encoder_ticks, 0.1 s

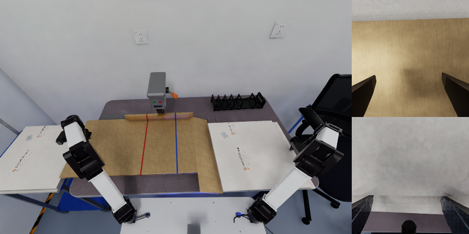R joints -50 126 110 -78 -3 -142, 275 -611 60, -2 9 -100, 100 3 -2, 88. L joints 39 116 105 -67 -17 -51, 310 614 120, -4 35 -94, 100 4 -3, 87. Camera -119 55 863, 67 2 -75, 0 -100 -3
1477,3487,3305,1163,2011,435,88,2493,3364,3243,1291,1857,1468,87

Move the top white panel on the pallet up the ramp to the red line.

1529,3417,3178,1160,1942,483,88,2465,3320,3193,1270,1882,1428,88
